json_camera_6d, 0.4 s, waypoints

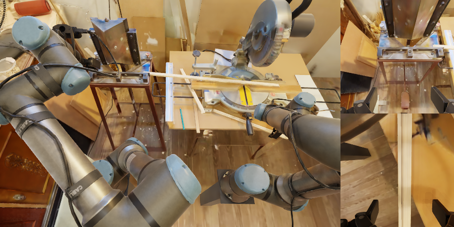R 577 96 1059, -2 49 87, 40 -79 46, 88. L -337 -179 738, -3 1 100, 100 1 3, 88. Camera 978, 2 -49 -87
{"right": {"position": [0.577, 0.096, 1.059], "rotation": [-0.917, -0.357, 0.181, 0.399, -0.795, 0.457], "gripper": 0.088}, "left": {"position": [-0.337, -0.179, 0.738], "rotation": [0.010, -1.000, 0.012, 1.000, 0.011, 0.028], "gripper": 0.088}}

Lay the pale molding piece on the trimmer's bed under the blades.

{"right": {"position": [0.577, 0.098, 1.065], "rotation": [-0.921, -0.349, 0.176, 0.390, -0.798, 0.459], "gripper": 0.030}, "left": {"position": [-0.337, -0.179, 0.738], "rotation": [0.010, -1.000, 0.013, 1.000, 0.011, 0.028], "gripper": 0.088}}
